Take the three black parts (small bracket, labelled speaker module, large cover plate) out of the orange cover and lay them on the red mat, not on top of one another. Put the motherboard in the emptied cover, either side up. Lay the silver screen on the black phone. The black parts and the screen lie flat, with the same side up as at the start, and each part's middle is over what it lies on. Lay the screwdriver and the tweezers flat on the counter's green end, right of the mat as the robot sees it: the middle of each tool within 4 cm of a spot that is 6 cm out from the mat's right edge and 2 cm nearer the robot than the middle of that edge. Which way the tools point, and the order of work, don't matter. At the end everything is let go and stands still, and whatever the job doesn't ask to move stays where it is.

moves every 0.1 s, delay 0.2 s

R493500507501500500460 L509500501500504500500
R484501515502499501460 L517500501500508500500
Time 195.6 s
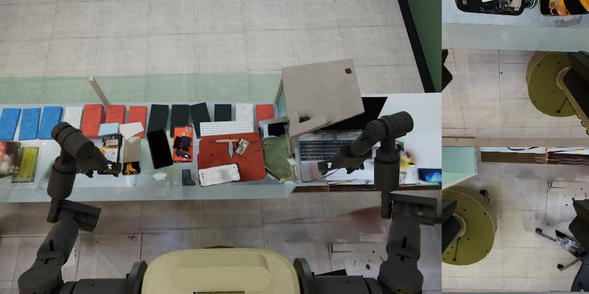C568 R597787344499600499600501505078e624750304 L391790341502600497600498504078e373754300

R473501524503498501460 L529500502500513500500
R466500531504498500480e483489515 L537500503501518499500e505492510
R458501538505498501500e478486517 L547501503501522499500e507489512
R453502544506497501500 L554502503501524500500
R448505548507497501500 L562503505501527499500
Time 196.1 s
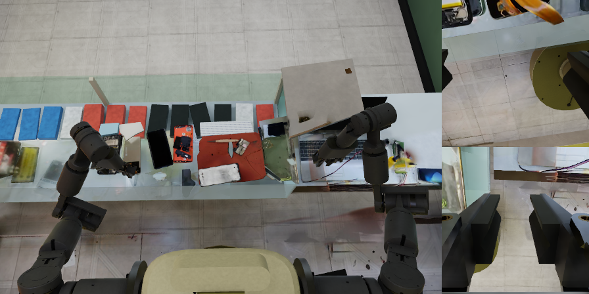C568 R585788355498600504600501507024e616746309 L407790342502600497598498481078e379752303

R445508550507498501500 L565506505501529499500
R445511550507497500500 L568510505501530500500
R445513549507497500500 L569512505501530500500
R448515545507498500500 L567514505501529500500
R452515542506497500500 L565516505501528500500
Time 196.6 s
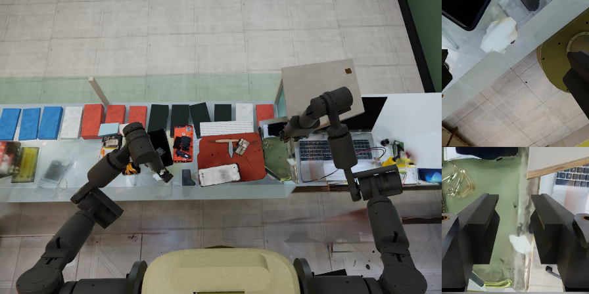C568 R558792381497599516599501511025e596740316 L442794345502600498574497433078e395746311

R459515535505497501500 L559516505501525499500
R465514529505498501500 L553516505501523499500
R476513520503499500500 L543516504501519500500
R484510512 L536515503501516500500
R491508505 L523513502501511500500
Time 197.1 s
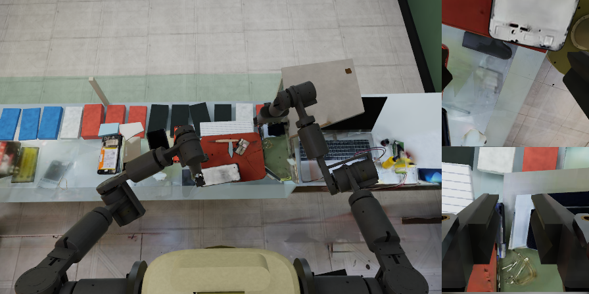C568 R538800399496597525599501514025e578731319 L473801348502600499536498407078e414738314

R495505501 L513511502500505500500
R497502500 L505509501
R498501499 L499506501
R498501499 L498503501e502505497
R498501500 L498502501e502504497
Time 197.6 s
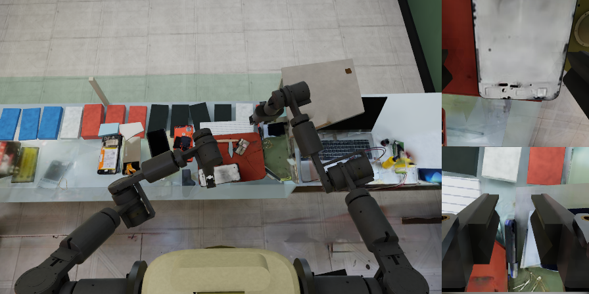C568 R534803403495596526599501514025e574728319 L484808349502600499520499402078e424735313

R497501500 L498502501
L497501501
L497501501
L498502501
hold
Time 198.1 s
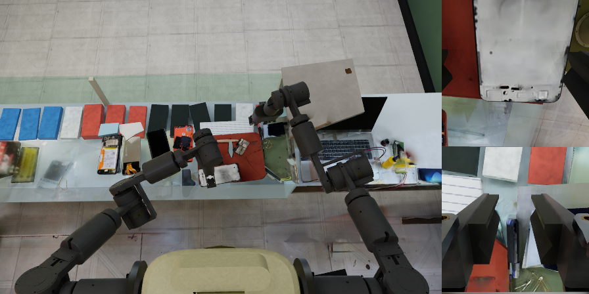C568 R534803403495596526599501514025e574728319 L485808349502600500519499402078e425736312

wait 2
R500500496501499500500 L500500497
R501500492 L500500495501501501500
R501502490500499500500 L501501494
R500501492 L501501493
R500500495 L500500496
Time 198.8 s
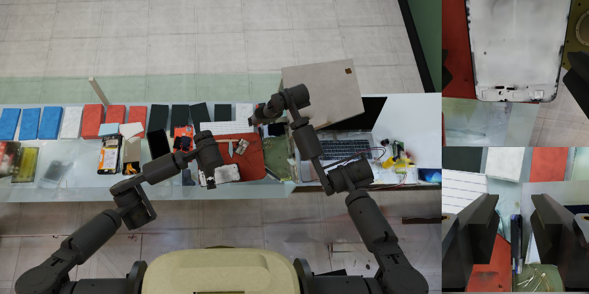C568 R533803401495596528599501516025e575731318 L485808348502600500517500402078e425737312

hold
hold
hold
R501505500 L499504500
R502508500 L499507500
R501510499 L499509500
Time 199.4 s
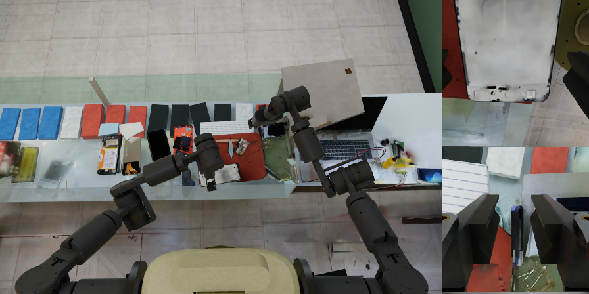C568 R533803399495596527599501516025e577734317 L485808346501600500517500402078e425738312

R501512499 L500509500500499499500
R501509500 L500506500
R501505500 L499504500
R500502500499499500475 L500502500500500500487e504504496
R500500500499499500475 L500500500500500500487e505504496
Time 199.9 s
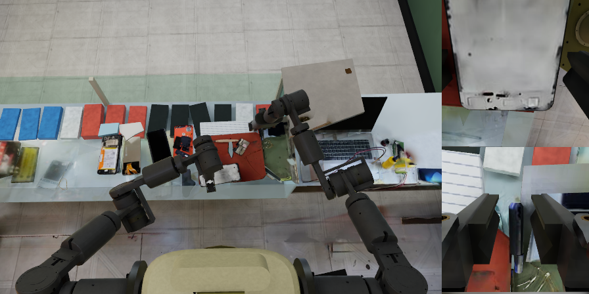C568 R534808399494596527599501516025e577736317 L485812346502600500518500402078e424740311

R500499500500500500486 L501500500500500500491
R499500500500500500490 L500501500499501500493
R499500500500500500490 L500500499499501500493
R500500500500500500490 L500500499500500500493
hold
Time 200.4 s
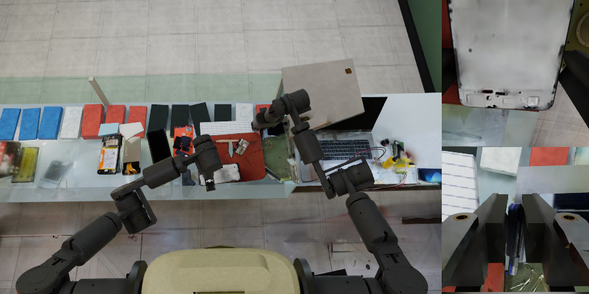C568 R535808399495596527599500517011e577735317 L484812347502600500519500402073e424741310

hold
R503498500 L500494500
R506497500 L500487500
R504493500 L492484503500492500490
R502490501 L484482507500484500490
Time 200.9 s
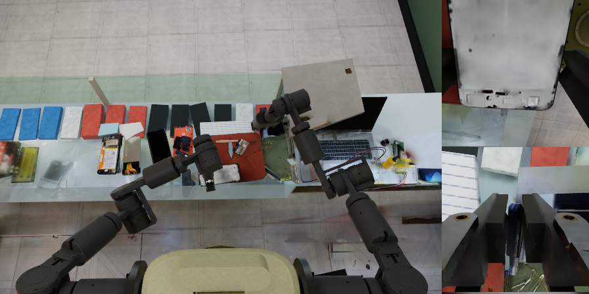C568 R535808399494596527599501517011e578735317 L484811346502600500519499402073e424741310

R508487494 L475490512500476501490
R515484486500501500490 L468498515500470501490
R526491478500503499490 L462500517500464500490
R533498471500503499490 L457500519500459501490
R534505470500503500490 L454500521500457501490e472502505
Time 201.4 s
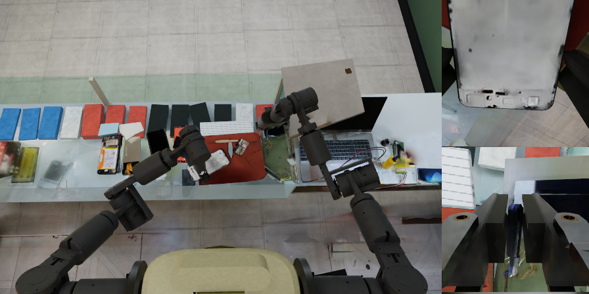C568 R540801395495596527599501515011e583739316 L473805352502600500559499419073e418742311

R532508473500503500490 L454500521500456500490e470500506
R522512482 L455500520500459501490
R512515491 L458500519500461501490
R505512496 L464501516500466500490
R501508499 L469502514500472500490
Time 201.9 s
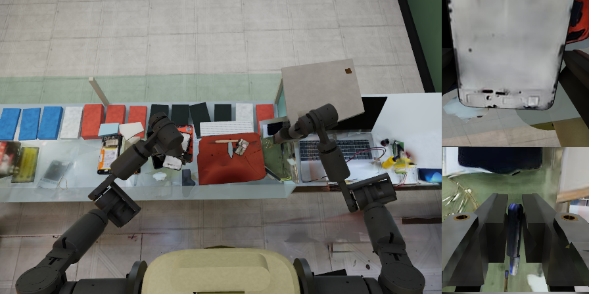C568 R555805382497596527599500511011e598750310 L448805362501600500599499488072e406744312

R500504500500500500514 L480507510500481500504e487498502
R500501500500500500511 L487512506500488500500e488500501
R501500501500500500509 L494511503500495500490
L498508501
L500504500500499500514
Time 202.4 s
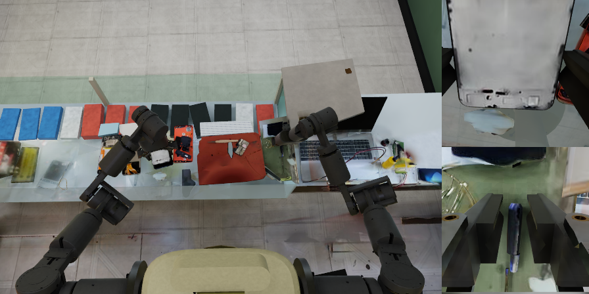C568 R555807382496596527599501511019e599752308 L436809368501600500596500528072e400745312

L500501501500499500506
L500500501500500500505
hold
hold
hold
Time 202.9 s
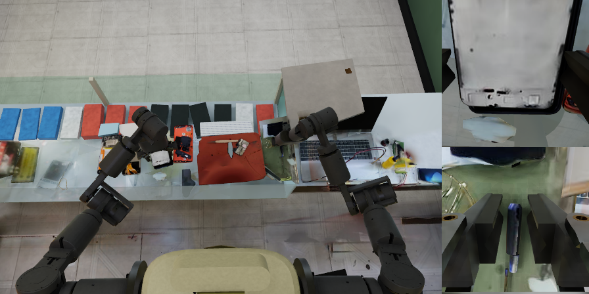C568 R555807382496596527599501511019e599752308 L436811367500600499596500529075e400746311

R499494500500500500513 L500493500
R499488500500500500513 L500486500
R488486501500493500509 L503480500500507499500
R477484502499486501500 L506478500499514498500
R462490503499478502500 L509487500499521497460
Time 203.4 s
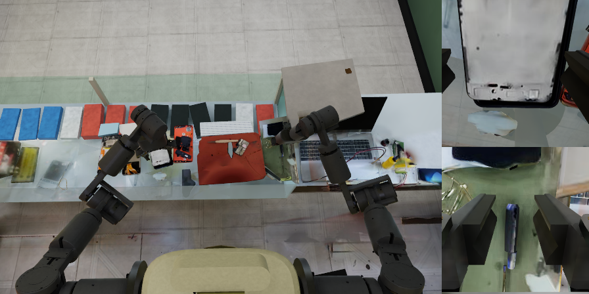C568 R554805382496596527599500513030e598751309 L435807368500600499596500526075e400744312

R451497504500472502500 L511495500499526496460
R441499504501467504500 L514499499499531495462
R435499505502463505500 L516499500500536493482e492487507
R434499505504463506500 L518499500501539492500e492487506
R434498505506464506500 L519499500502542491500
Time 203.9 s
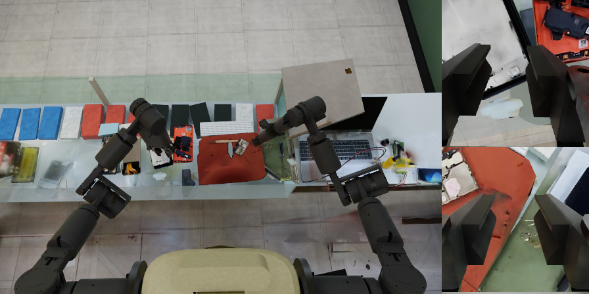C568 R533802383482596521583504556030e591744314 L442802367506600496598493483027e399739315

R442498504507469506500 L520500500503543490500
R448498503507474506500 L520500500504544490500
R462502502505481505500 L520499499505543490500
R475504502503488503500 L519499500505540489500
R488504501501495502500 L519499500506537489500
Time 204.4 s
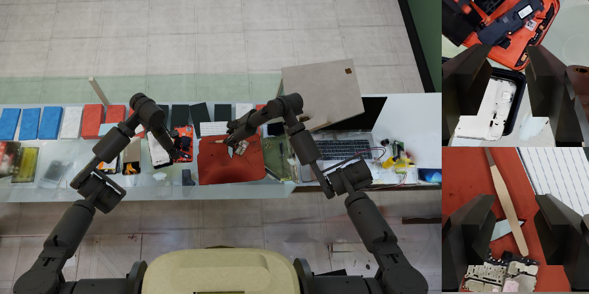C568 R499802384459591512527500596030e575734317 L452802367520598490542483411026e397732318

R497504501 L517499499506534490500
R499502500 L514500499506528491500
L513499500506523492500
L509503500504518495500
L506506500502512496500
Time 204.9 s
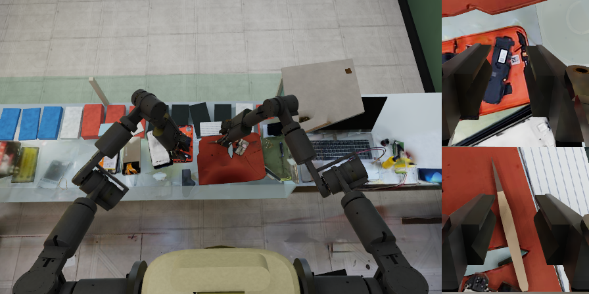C568 R495804385456589510520499598030e571731317 L461802366529595485479491403026e400728320

L503506500501506498500
L501506500
L501503500
hold
hold
